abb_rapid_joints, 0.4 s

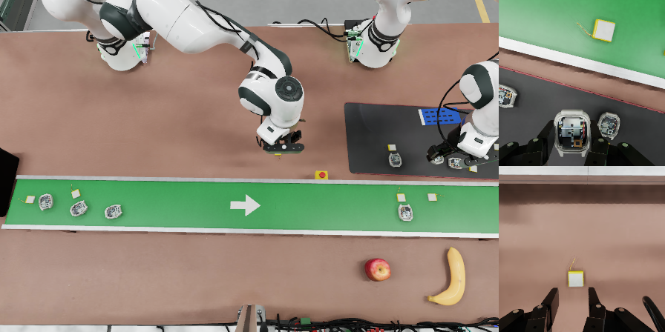R joints 50 55 8 -63 -7 119 58, 431 114 76, 0 0 -100, 1 -100 0, 38. L joints 5 5 6 -136 -4 143 1, 501 625 131, 3 -2 -100, 23 -97 3, 42. Camera 859 22 1055, -33 -1 -94, 0 100 -2
T_ROB_R: MoveAbsJ [50.0,55.2,8.1,-63.3,-7.1,119.0,58.3], vmax, fine, tool0;
T_ROB_R: g_MoveTo 37.7;
T_ROB_L: MoveAbsJ [4.9,4.9,5.7,-136.3,-4.4,142.9,1.4], vmax, fine, tool0;
T_ROB_L: g_MoveTo 41.8;

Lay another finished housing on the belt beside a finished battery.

T_ROB_R: g_MoveTo 38.2;
T_ROB_L: MoveAbsJ [4.2,17.1,4.8,-118.1,-2.4,135.4,3.0], vmax, fine, tool0;
T_ROB_L: g_MoveTo 1.1;
